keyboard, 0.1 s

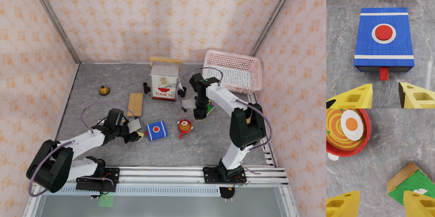R 188 837 465, -1 100 3, 2 -3 100, 46. L -112 876 369, 71 66 23, 31 -1 -95, 27. Camera 939, 1 86 50, 100 -1 0

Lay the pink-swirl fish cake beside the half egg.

R> d12 f1 w3 e1
